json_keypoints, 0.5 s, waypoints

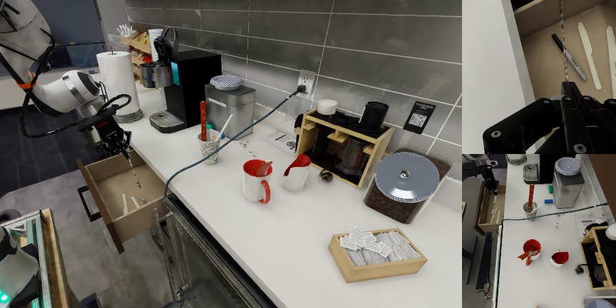R 388 249 224, 21 -53 -82, -89 24 -38, 3. Camera 245 -581 722, 52 65 -55, 78 -62 1
{"arm": {"points": [363.1, 312.8, 322.5, 398.1, 246.2, 228.4, 377.9, 251.5, 219.8]}}

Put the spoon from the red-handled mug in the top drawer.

{"arm": {"points": [344.8, 384.9, 221.7, 380.8, 323.3, 124.7, 361.7, 317.5, 123.4]}}
